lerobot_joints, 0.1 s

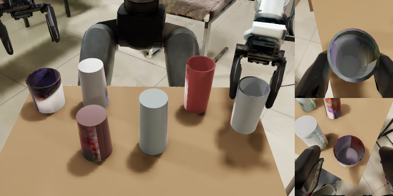R joints 17 -46 -8 -20 39 39 20, 263 -240 57, 73 27 -63, 34 -94 0, 74. L joints -39 37 -30 28 -37 37 -12, 415 148 29, 69 -30 -66, -40 -91 0, 51. Camera 806 -57 374, -75 5 -66, 8 100 -1
{"right_j1.pos": 17.4, "right_j2.pos": -45.6, "right_j3.pos": -7.7, "right_j4.pos": -20.0, "right_j5.pos": 39.0, "right_j6.pos": 39.4, "right_j7.pos": 19.7, "right_grip.pos": 98, "left_j1.pos": -39.5, "left_j2.pos": 37.1, "left_j3.pos": -30.5, "left_j4.pos": 28.1, "left_j5.pos": -36.6, "left_j6.pos": 37.2, "left_j7.pos": -12.3, "left_grip.pos": 67}

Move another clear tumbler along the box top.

{"right_j1.pos": 17.4, "right_j2.pos": -45.6, "right_j3.pos": -7.7, "right_j4.pos": -20.0, "right_j5.pos": 39.0, "right_j6.pos": 39.4, "right_j7.pos": 19.7, "right_grip.pos": 99, "left_j1.pos": -39.5, "left_j2.pos": 37.4, "left_j3.pos": -29.8, "left_j4.pos": 27.7, "left_j5.pos": -37.1, "left_j6.pos": 37.3, "left_j7.pos": -12.0, "left_grip.pos": 13}
